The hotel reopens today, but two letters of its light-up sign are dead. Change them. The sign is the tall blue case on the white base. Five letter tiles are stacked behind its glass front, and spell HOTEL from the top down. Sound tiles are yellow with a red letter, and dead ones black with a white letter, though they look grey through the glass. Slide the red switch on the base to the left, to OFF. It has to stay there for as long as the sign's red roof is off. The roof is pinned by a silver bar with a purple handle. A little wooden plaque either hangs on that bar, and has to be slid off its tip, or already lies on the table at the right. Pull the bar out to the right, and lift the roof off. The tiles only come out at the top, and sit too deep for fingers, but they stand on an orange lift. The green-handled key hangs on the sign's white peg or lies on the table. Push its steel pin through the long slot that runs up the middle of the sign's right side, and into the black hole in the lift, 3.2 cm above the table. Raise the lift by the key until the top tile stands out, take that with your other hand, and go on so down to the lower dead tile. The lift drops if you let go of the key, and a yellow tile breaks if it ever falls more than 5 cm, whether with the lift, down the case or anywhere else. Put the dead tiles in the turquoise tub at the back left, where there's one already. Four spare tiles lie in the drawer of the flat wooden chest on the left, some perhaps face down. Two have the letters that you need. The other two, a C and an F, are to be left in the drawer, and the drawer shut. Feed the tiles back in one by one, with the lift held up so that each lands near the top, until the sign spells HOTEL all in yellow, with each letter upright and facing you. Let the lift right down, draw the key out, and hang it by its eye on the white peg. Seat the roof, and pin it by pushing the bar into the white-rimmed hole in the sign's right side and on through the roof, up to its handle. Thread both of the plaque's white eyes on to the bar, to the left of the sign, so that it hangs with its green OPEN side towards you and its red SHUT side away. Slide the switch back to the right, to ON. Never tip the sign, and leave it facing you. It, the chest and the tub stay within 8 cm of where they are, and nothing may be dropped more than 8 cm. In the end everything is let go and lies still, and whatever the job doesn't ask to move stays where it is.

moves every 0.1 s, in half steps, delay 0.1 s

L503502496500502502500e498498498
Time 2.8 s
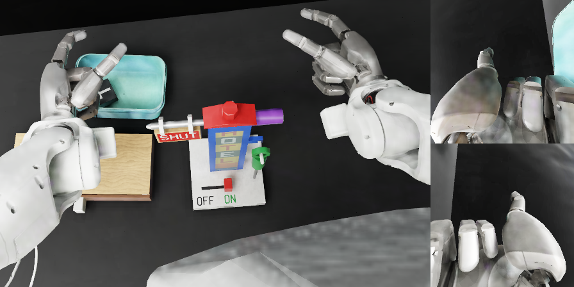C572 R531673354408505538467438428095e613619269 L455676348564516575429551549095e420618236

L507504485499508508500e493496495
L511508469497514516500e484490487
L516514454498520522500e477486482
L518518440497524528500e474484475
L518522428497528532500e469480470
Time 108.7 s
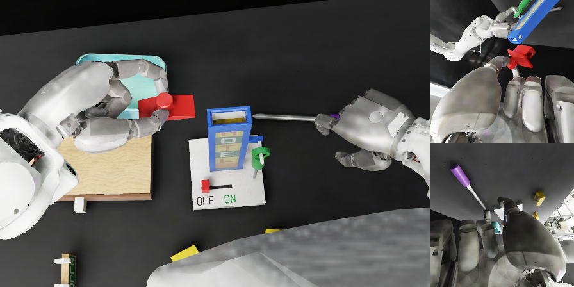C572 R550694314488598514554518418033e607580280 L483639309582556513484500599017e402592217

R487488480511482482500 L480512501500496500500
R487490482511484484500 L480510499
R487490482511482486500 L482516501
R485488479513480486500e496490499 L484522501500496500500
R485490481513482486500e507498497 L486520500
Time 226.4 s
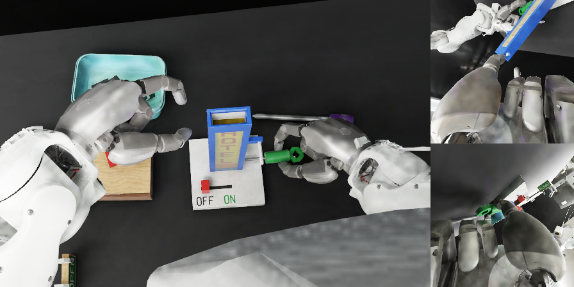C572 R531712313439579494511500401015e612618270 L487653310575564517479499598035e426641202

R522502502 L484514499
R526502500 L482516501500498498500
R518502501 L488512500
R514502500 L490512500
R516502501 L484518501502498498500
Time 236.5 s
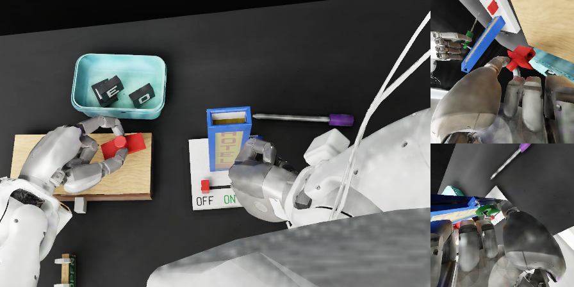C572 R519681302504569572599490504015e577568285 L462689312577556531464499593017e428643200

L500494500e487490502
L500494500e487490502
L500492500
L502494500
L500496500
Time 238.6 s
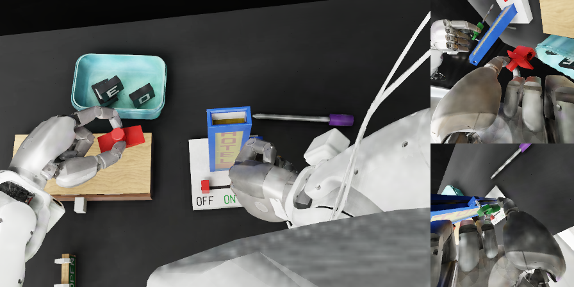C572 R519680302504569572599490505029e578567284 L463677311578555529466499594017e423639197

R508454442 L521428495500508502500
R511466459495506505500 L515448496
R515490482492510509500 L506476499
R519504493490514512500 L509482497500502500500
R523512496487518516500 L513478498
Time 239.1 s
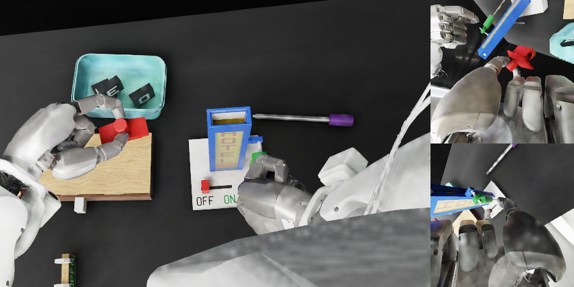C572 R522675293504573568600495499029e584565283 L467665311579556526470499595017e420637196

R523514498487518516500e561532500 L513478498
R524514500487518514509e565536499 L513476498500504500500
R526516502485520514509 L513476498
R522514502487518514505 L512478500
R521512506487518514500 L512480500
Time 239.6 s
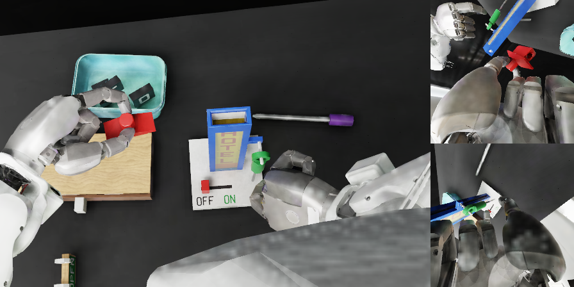C572 R528679293504581558598508482037e597572282 L470659310579556524471499596017e419636196

R523514508487518514500e555530487 L511480498500504500500
R519512507490514512500e553530485 L513480498
R517510505492512509500 L516480501
R517510509490514510500 L518480499500502500500
R520512514487516514500 L518478499
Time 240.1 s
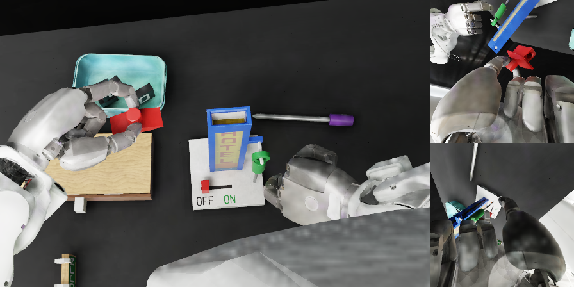C572 R533682295502587549593516468037e608577279 L474653310580556523473499596017e419636197

R524514514487516514500e546526479 L518478499500504500500
R515510507493510507500e538524482 L512486500
R515510509493512507500 L512488500
R518512513490514512500 L518482499500502500500
R514508511492510509500 L514486498
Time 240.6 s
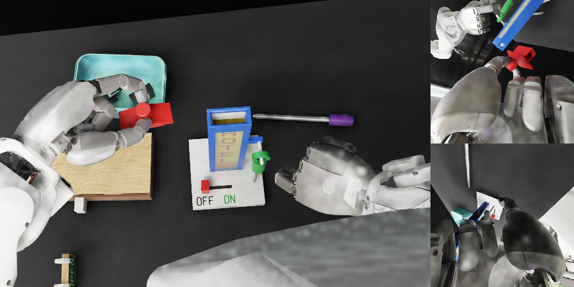C572 R537685298498591541587522456037e615582275 L478649310580556521475498597017e419636199

R511506508495508505500 L514488498
R511506508493508507500e523516486 L520486499500504500500
R516510513490512510500e527520482 L522484500
R519514518490516512500 L522484500
R519512518490516512500 L522484500500504500500
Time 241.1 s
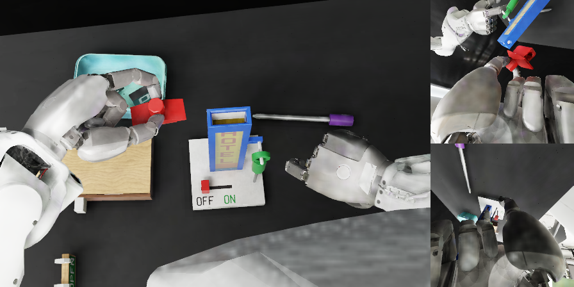C572 R541687301494594535580525446037e620585272 L483645310580556520477498597017e420636201

R516510515490512509500 L518486499
R516510515490512509500 L518486499
R515510517490512510500e519520485 L520486499500502500500
R515512517490512510500e519522485 L520488499
R518512515490514510500 L518492501500504500500
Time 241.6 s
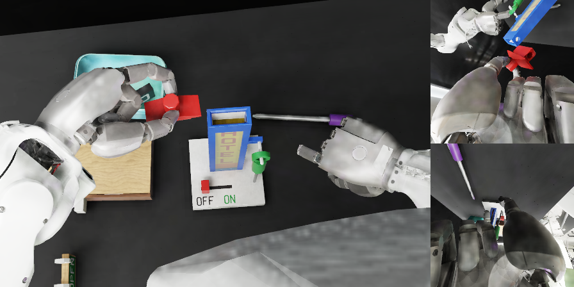C572 R545690306489596527571527435037e624589269 L488641310581556518479498598017e421637203

R515512517490514510500 L518494501
R515512519490514510500 L518494499
R515512521490514512500 L518494499500502500500
R515510519492512511500 L516494501
R515510517490512510500 L516494501500502500500
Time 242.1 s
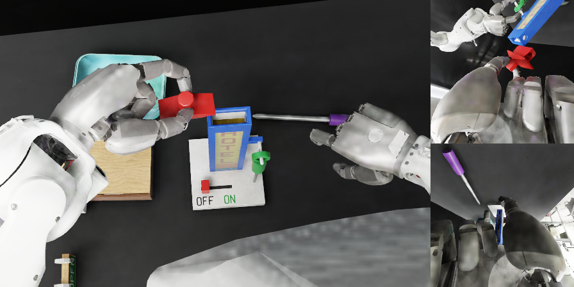C572 R549693311482596521559527424037e625592268 L492640310581556517481498598017e423638206

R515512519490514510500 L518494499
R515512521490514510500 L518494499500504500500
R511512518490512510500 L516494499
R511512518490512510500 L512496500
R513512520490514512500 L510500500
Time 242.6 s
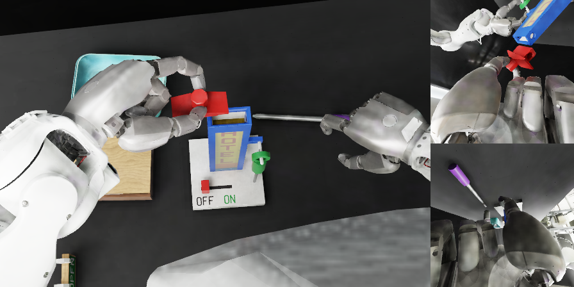C572 R553696316474596514546525415037e625595268 L496638310582556515483498599017e424639208

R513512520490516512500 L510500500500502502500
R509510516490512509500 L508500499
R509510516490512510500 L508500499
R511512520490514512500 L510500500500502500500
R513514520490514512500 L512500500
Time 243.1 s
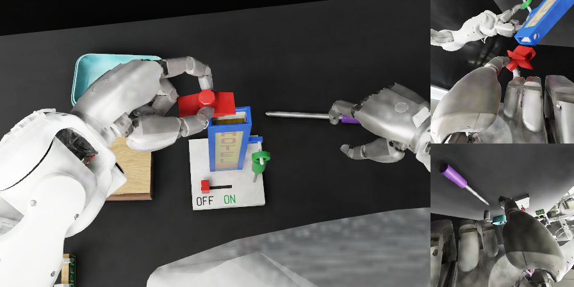C572 R556698322465593509532521408037e624598268 L499638310581557514484498599017e425640209

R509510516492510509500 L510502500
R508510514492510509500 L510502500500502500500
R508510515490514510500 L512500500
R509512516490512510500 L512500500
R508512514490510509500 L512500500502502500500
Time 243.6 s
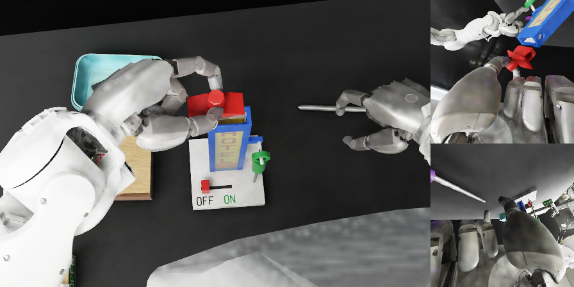C572 R558701326457590506520516403037e623602268 L501638310581557513485498599017e426640210

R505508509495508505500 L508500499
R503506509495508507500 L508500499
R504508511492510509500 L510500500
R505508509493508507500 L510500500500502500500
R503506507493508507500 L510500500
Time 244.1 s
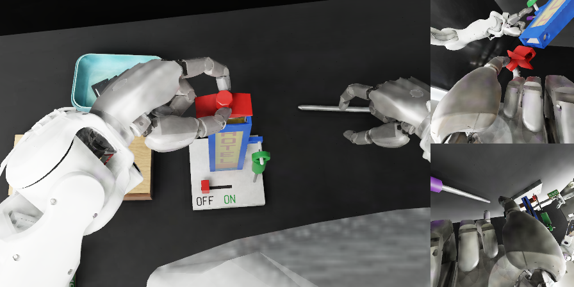C572 R560703329451587504510510401037e622605268 L504638310582556513487497599017e427641211

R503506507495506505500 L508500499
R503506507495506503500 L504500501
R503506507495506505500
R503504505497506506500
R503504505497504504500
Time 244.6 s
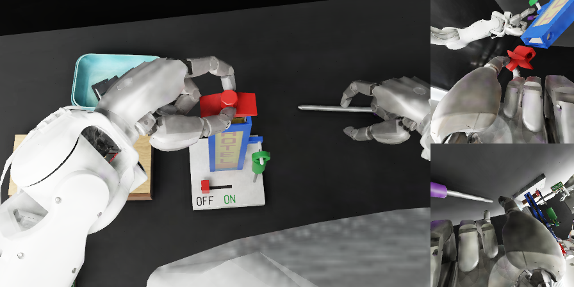C572 R561704330448585503505507400037e622607268 L505638310582556512487497599017e428641211

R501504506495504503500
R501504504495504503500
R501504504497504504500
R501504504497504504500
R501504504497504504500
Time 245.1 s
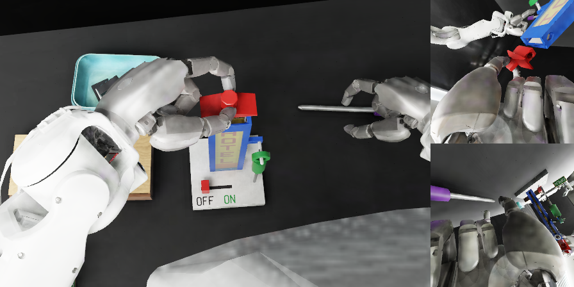C572 R561705332445584503501504400037e621609267 L505638310582557512487497599017e428641211

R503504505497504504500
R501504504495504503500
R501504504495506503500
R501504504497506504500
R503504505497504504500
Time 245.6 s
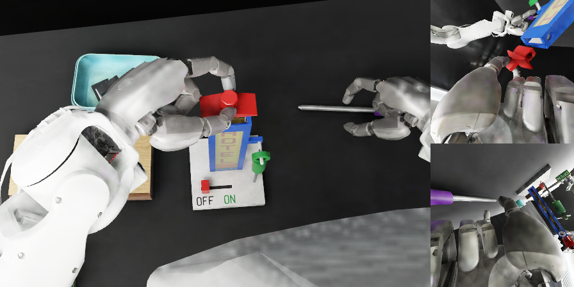C572 R562706333443582503496501400037e621610267 L505638310582557512487497599017e428641211

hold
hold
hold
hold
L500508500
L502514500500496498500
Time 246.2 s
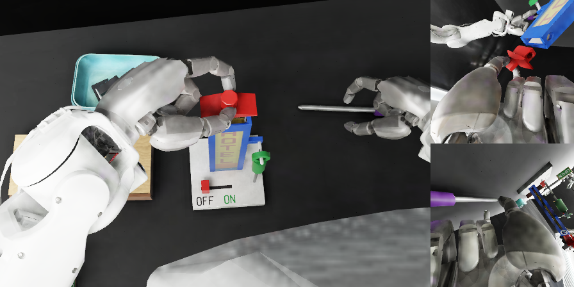C572 R562707333442581503496500400037e620610267 L505639310581557512487497599017e428641211

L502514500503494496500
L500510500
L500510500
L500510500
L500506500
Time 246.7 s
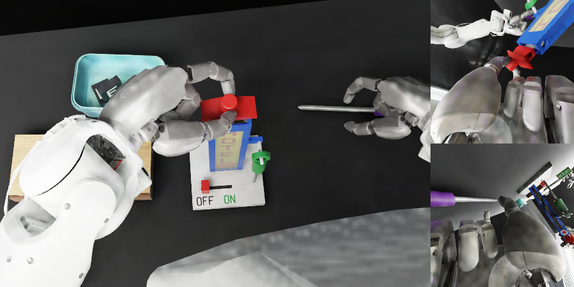C572 R562707334442581503496500400037e620610267 L505642310582555515485496599017e429642209

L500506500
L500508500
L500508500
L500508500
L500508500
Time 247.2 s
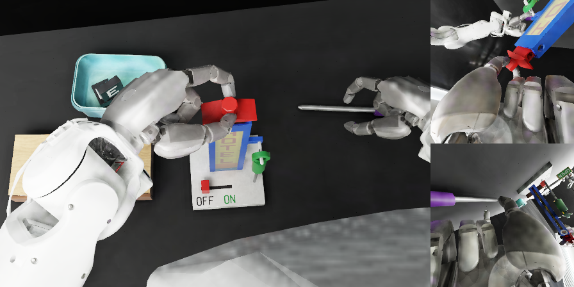C572 R562707334442581503496500400037e620610267 L505644310582555515485496599017e429642209

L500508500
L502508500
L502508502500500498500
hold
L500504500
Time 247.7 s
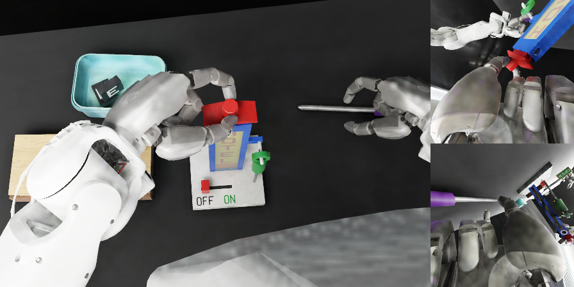C572 R562707334442581503496500400037e620610267 L505646310582555515485496599017e429643209

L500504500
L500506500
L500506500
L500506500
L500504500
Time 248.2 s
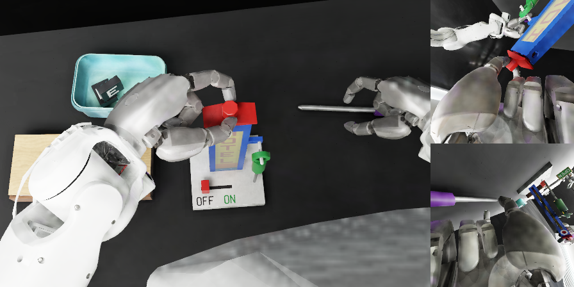C572 R562707334442581503496500400037e620610267 L505647310582555515485496599017e429643208

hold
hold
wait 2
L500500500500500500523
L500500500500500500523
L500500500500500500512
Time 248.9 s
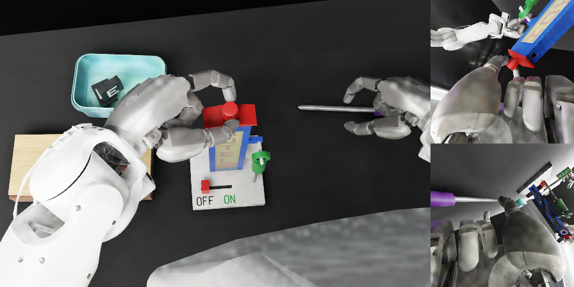C572 R562707334442581503496500400037e620610267 L505647310582555515485496599033e429643208

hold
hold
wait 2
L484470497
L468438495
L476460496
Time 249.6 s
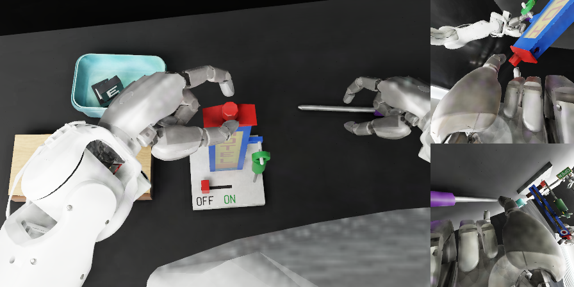C572 R562707334442581503496500400037e620611267 L502640310583554515485496599034e428642208

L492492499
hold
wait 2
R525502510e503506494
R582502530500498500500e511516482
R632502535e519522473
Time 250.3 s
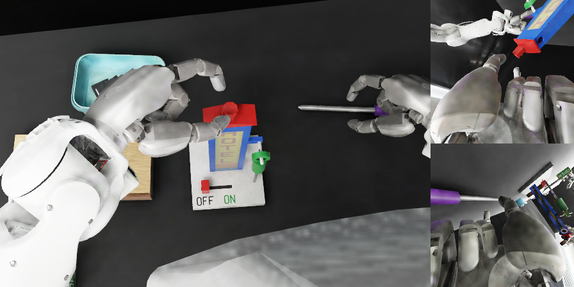C572 R569706337441581502497500400037e621612266 L501640310582555515485496599034e426641208

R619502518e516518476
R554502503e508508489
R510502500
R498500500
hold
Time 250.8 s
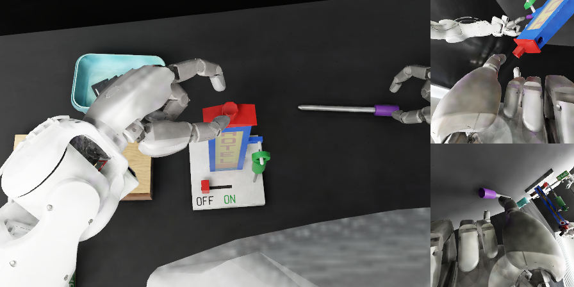C572 R584707339442581502496500400037e623615263 L501640310582555515485496599034e426641208

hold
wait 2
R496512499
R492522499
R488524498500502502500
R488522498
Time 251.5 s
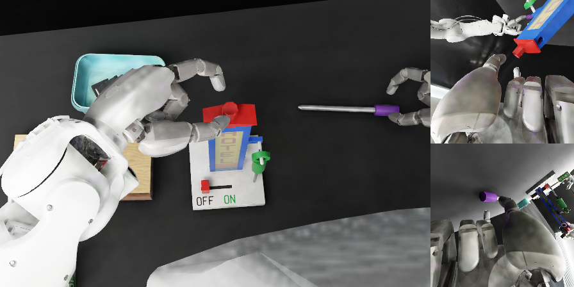C572 R583710339442581503495500400037e621617263 L501640310582555515485496599034e426641208

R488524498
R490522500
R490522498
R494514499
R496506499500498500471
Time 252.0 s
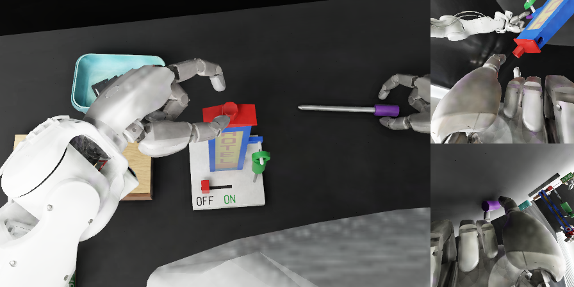C572 R581715339442581503495500400037e617621264 L501640310582555515485496599034e426641208

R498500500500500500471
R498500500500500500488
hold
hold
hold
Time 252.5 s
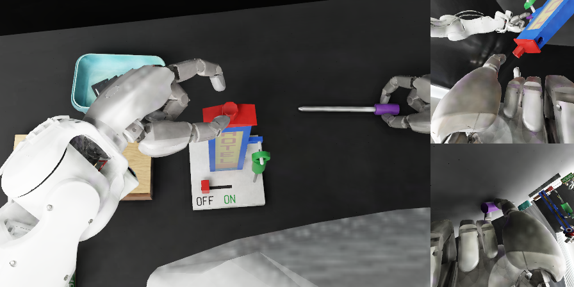C572 R581715339442581503495500400017e618620264 L501640310582555515485496599034e426641208

R498460498500500500506
R498420500
R509442508e541462483
R507482505e514496488
R503504496
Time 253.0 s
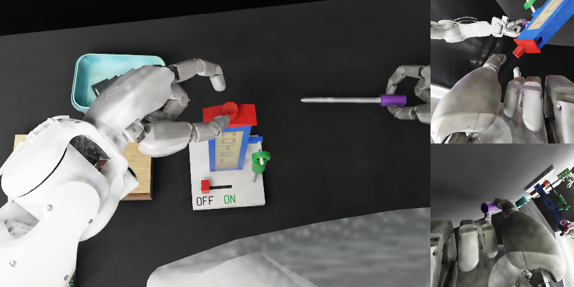C572 R581705339442581503496500400017e625613262 L501640310582555515485496599034e426641208

hold
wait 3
R483460481500496502500
R462422463500494502500
R462406461502494502500
R463408457500494502500
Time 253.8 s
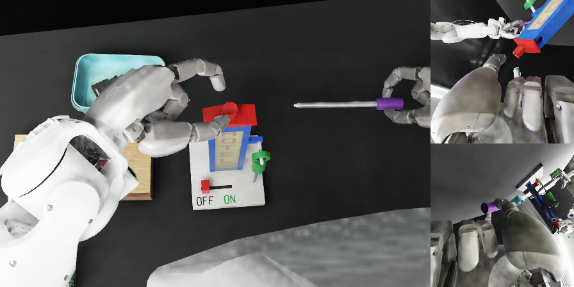C572 R573693333440580500500500400017e632606257 L501640310582555515485496599034e426641208

R463408457500494502500
R460408459502494502500
R462408459502494502500
R460410459500494502500
R460410459500494500500
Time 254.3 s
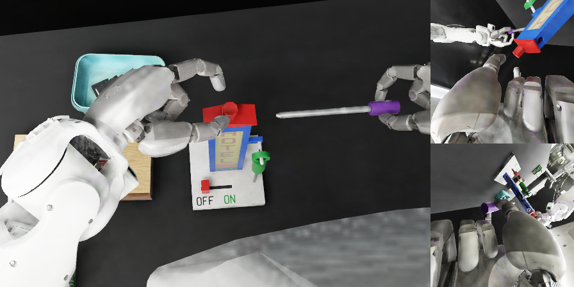C572 R562668320439579496506499400017e640595246 L501640310582555515485496599034e426641208

R459408456502492500500
R478448476
R498488498
hold
hold
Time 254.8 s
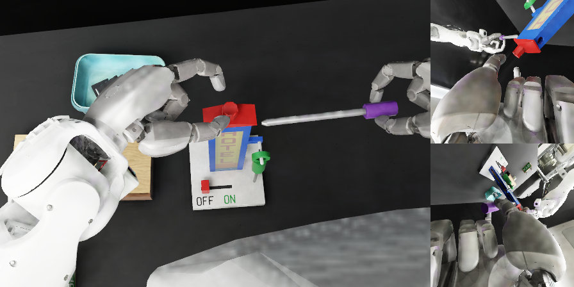C572 R557657315439579494509500400017e643592241 L501640310582555515485496599034e426640208

hold
L505500497502502498500e496496501
L516500489507508497500e483486503
L528500476511514494500e467470504
L528506464514516492500e455456504
L518516452515516492500e447446499
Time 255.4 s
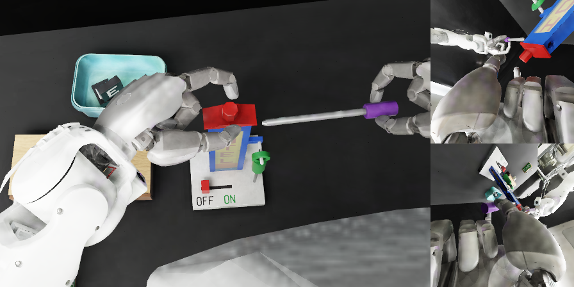C572 R557657315439579494510500400017e643592241 L507640304586550511493490599034e420634208

L503524446515516492500e444436495
L483528442514512492500e447432491
L465530445514506492500e452430484
L454532450513502496500e459434481
L449526457513498498500e467442480
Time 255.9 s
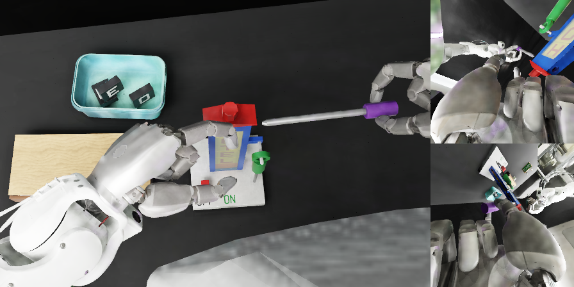C572 R557657315439579494510500400017e643592241 L502648290590542509501477597034e408619206

L455518466508496499500e477456482
L471510481504498499500e488474488
L489504492e497490495
hold
hold
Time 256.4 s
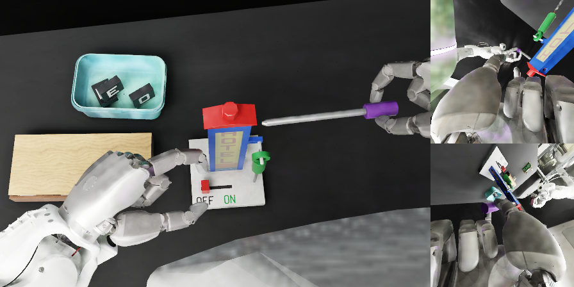C572 R557657315439579494510500400017e643592241 L496650285591540512499473596034e404612203

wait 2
R496500499500502502500
R494500499
R494500499500504500500
R494500501
R494500501500504500500
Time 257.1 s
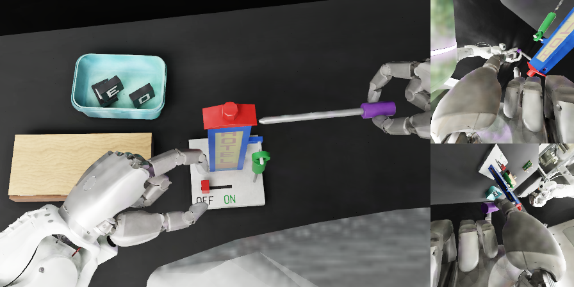C572 R556657315438579496508500400017e643592241 L496650285591540512499473596034e404612203

R496500499
R496502499
R494502499
R494500499
R494500499
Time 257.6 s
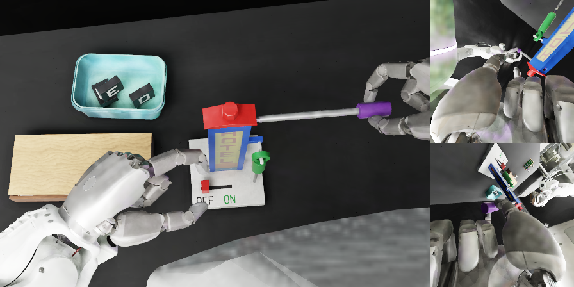C572 R554657315438579496506500400017e643592242 L496650285591540512499473596034e404612203

R494500501
R494500501
R494500499
R494500499
R494500499
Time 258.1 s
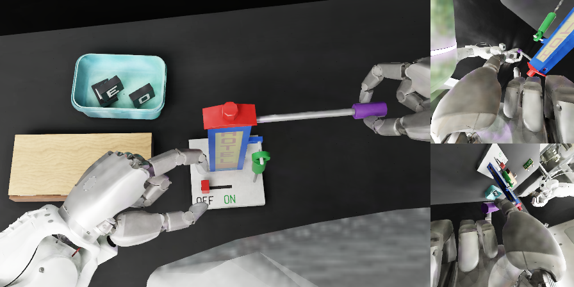C572 R553657315438579496506500400017e642592242 L496650285591540512499473596034e404612203

R494500499
R494500501
R494502501
hold
hold
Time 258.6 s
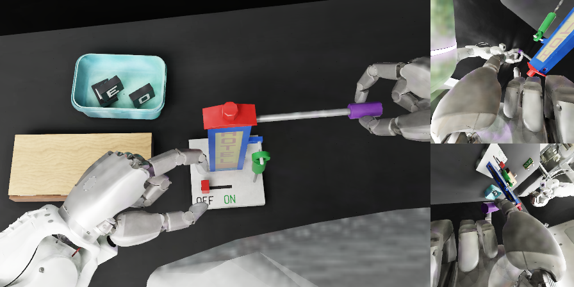C572 R551657315438579496506500400017e642593244 L496650285591540512499473596034e404612203

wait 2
R488500498
R478500498
R476500498
R478500496
R478500496
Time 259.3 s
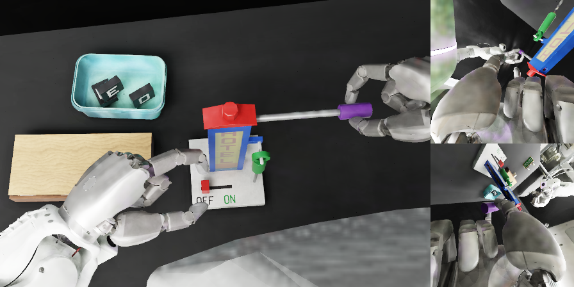C572 R547657314438579496506500400017e641594246 L496650285591540512499473596034e404612203

R480500499
R482500499500498500500
R484498499
R486498498
R486500498
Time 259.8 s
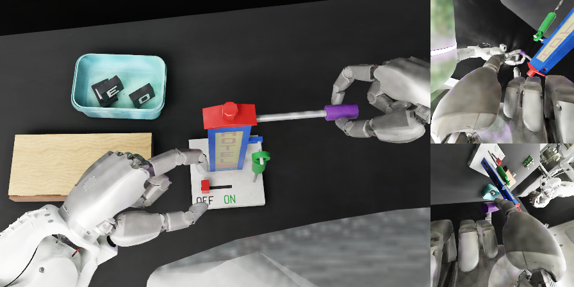C572 R543657314438579496507500400017e640594249 L496650285591540512499473596034e404612203

R486500498
R488500498
R490500498
R492500499
R492500499
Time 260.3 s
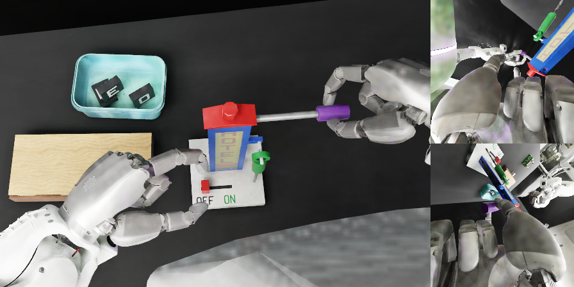C572 R540657314438579496507500400017e638595250 L496650285591540512499473596034e404612203

R492498499
R492498499
R492500499
R492500499
R494500499
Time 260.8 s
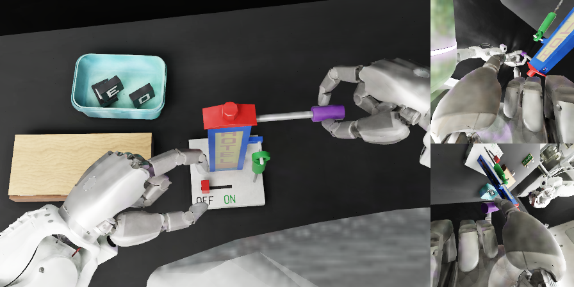C572 R538657314438579496507500400017e638595251 L496650285591540512499473596034e404612203

R494500499
R492500499500502500500
R492500499
R492498501
R494498501
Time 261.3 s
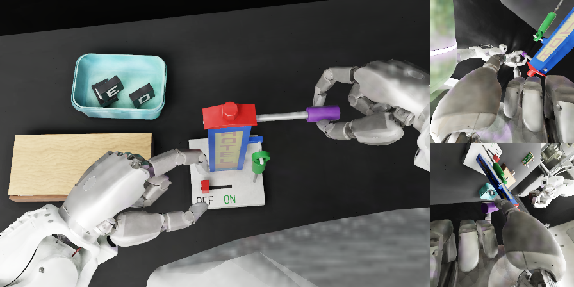C572 R536657313438579496506500400017e637596252 L496650285591540512499473596034e404612203

R496500499500498498500
hold
hold
hold
hold
R498500500500500500514 L492506497498494502500
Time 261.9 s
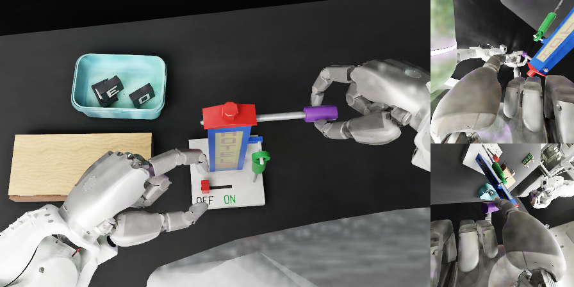C572 R536657313439579496507500400017e637596253 L496650285591540512499473596034e404612203

R498500500500500500509 L483514491496488501500
R500500500500500500515 L480518488496486501500
R500500500500500500513 L482518489496486501500
R500500500500500500507 L485516491496488501500
L487514492496490501500
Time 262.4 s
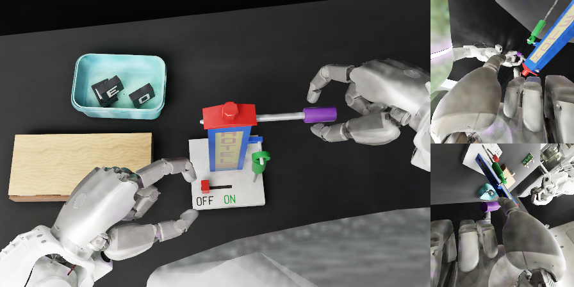C572 R536657313439579496507500400033e637596253 L492654282588542521489476596034e403609199

L485514491496488501500
L482516489496486501500
R512500502 L480518488494486501500
R522500504 L480520488494486501500
R528500505 L482520489494486501500
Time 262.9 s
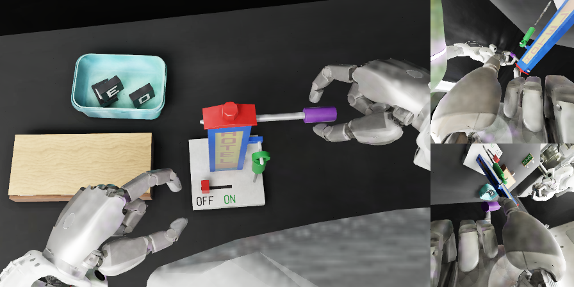C572 R538657314439579496507500400033e638595252 L487658280585544530477480595034e402607196

R518500501 L489512492496490501500
R518500501 L487512492496490501500
R524502502 L482516489496488501500
R528502505 L480520488496486501500
R516500503 L489512494496492501500
